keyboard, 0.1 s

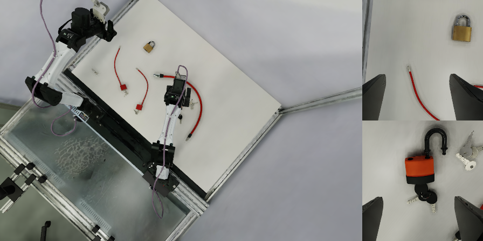R -15 1167 202, 5 95 30, 99 -2 -11, 75. L -355 1012 544, 46 62 64, 81 0 -58, 67. Camera 1277, 0 100 8, 100 0 0

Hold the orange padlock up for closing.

R> f1
